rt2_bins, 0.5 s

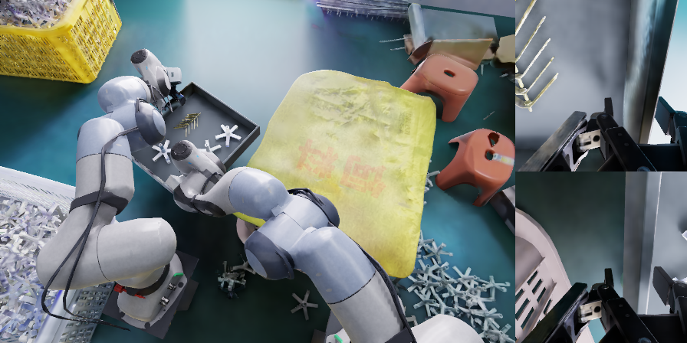R 357 341 208, 8 -4 -100, 32 95 -1, 45. L 709 639 202, 24 -9 -97, 32 95 -1, 46. Camera 6 3 1322, 40 13 -91, 35 -94 1

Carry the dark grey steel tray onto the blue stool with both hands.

0 128 128 148 128 128 128 123 128 128 148 128 128 128 122
